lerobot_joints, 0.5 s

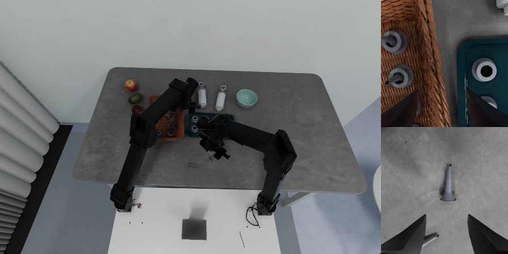R joints 45 102 74 -60 0 87, 231 -75 71, 0 2 -100, -67 -74 -1, 42. L joints -31 135 129 -70 -9 -24, 456 67 96, 27 3 -96, -8 -100 -5, 47. Camera -185 22 953, 54 0 -84, 2 -100 1
{"right_j1.pos": 44.9, "right_j2.pos": 102.2, "right_j3.pos": 74.4, "right_j4.pos": -60.4, "right_j5.pos": 0.2, "right_j6.pos": 87.0, "right_grip.pos": 47, "left_j1.pos": -31.2, "left_j2.pos": 135.1, "left_j3.pos": 129.1, "left_j4.pos": -69.6, "left_j5.pos": -9.5, "left_j6.pos": -24.0, "left_grip.pos": 53}

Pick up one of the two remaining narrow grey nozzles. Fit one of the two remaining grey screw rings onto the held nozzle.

{"right_j1.pos": 45.1, "right_j2.pos": 102.6, "right_j3.pos": 74.7, "right_j4.pos": -61.6, "right_j5.pos": 0.9, "right_j6.pos": 88.7, "right_grip.pos": 47, "left_j1.pos": -40.8, "left_j2.pos": 140.1, "left_j3.pos": 132.5, "left_j4.pos": -67.2, "left_j5.pos": -19.6, "left_j6.pos": -51.3, "left_grip.pos": 55}
